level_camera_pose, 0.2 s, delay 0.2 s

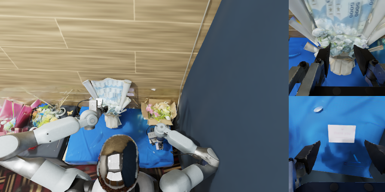R 161 1240 452, 5 100 2, -19 -1 98, 74. L -270 924 621, 3 69 73, 100 0 -3, 40. Camera 1286, 3 79 62, 100 -3 0
R540810363505600502481499598074 L432731405503569573600500497040

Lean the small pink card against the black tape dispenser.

R540813363506600502482499598073 L432731405502569573600500497040
